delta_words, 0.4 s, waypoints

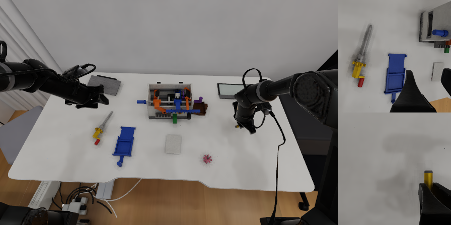R 310 623 343, 25 97 5, 27 -2 -96, 9. L -246 478 353, 37 89 27, 92 -39 4, 42. Camera 684, 0 84 54, 100 0 0

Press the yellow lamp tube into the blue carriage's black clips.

R left 114 up 83 away 55 tipaway 2 ccw 30 close 9 L right 0 close 1
